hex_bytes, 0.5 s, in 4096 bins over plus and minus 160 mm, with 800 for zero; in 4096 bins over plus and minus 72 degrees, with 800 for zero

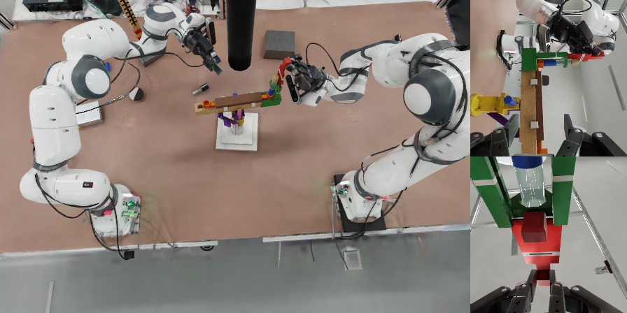R 164 686 502, -67 -73 -14, 20 1 -98, 18. L -65 843 609, 64 -1 -77, 0 -100 1, 60. Camera 1164, 0 96 29, 100 0 0

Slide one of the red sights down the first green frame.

82C7FA7CB800800800FFB80080080080080080049D
